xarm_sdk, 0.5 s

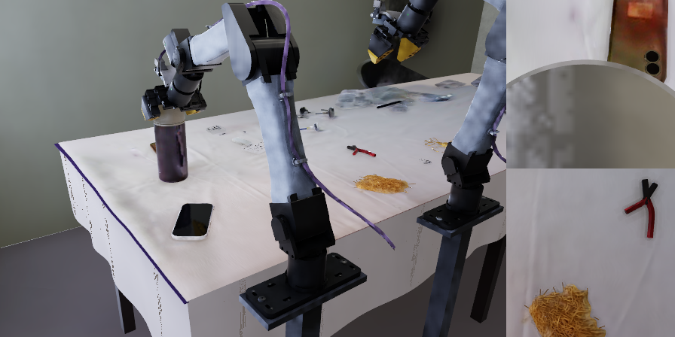R 280 -268 317, 49 2 -87, 2 -100 -1, 93. L 559 214 181, 74 0 -67, 0 -100 0, 93. Camera -417 617 448, 77 -52 -38, -56 -83 0
right.set_servo_cartesian([280.1, -267.8, 316.9, -179.4, -29.6, 0.9])
right.set_gripper_position(850)
left.set_servo_cartesian([559.3, 213.7, 181.3, -179.7, -48.1, -0.3])
left.set_gripper_position(850)

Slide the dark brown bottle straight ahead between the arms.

left.set_servo_cartesian([559.2, 213.9, 184.9, -180.0, -48.1, -0.3])
left.set_gripper_position(507)
